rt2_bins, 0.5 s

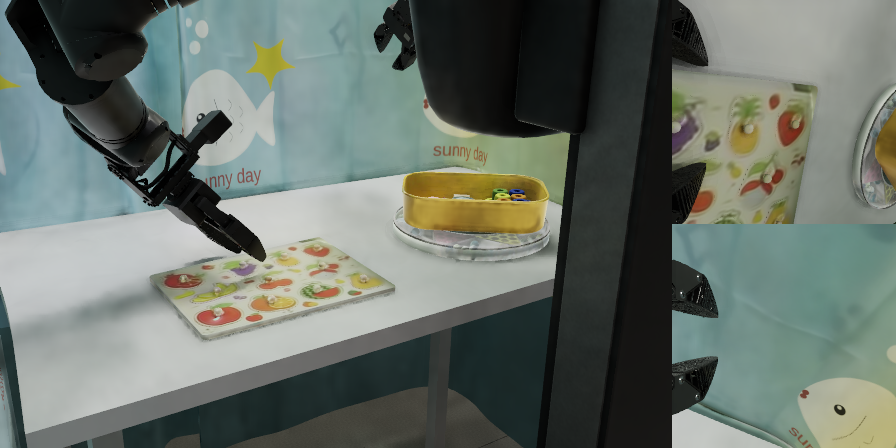R 593 -217 273, 79 -24 -57, -62 -36 -70, 37. L 338 213 15, -13 -65 -75, -98 -2 20, 87. Camera -656 650 465, 81 -48 -34, -51 -86 0

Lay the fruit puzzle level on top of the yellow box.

0 128 128 128 128 128 128 150 95 128 126 128 128 128 15
